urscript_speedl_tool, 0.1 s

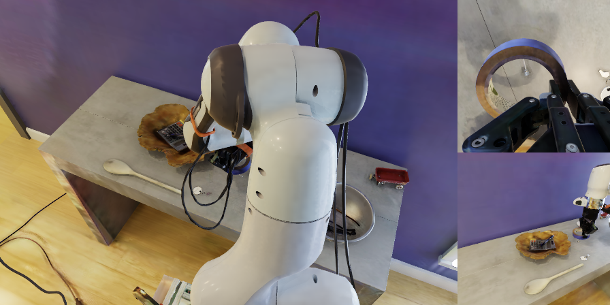R -13 913 685, -1 100 -2, -66 -2 -75, 14. Camera 988, 0 78 63, 100 1 0

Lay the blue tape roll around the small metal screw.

speedl(in_tool([-0.006, -0.005, -0.006, 0.00, 0.00, 0.00]), a=5)
rq_move(255)
